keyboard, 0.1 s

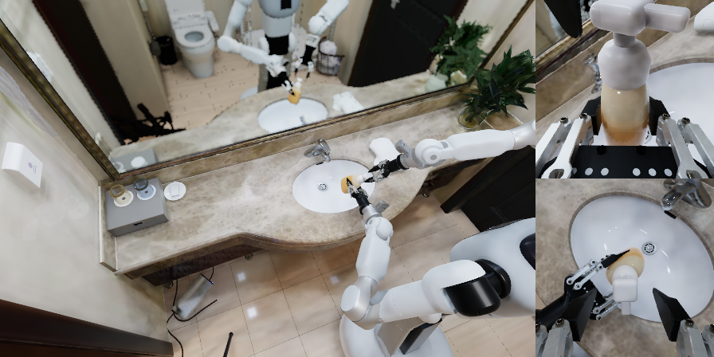R 477 1040 716, -50 85 18, 48 10 87, 69. L 428 1125 748, -17 19 97, 86 50 5, 47. Camera 1217, 1 83 56, 100 -1 0

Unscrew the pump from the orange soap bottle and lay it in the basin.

R> a3 f3 x1 L> x44
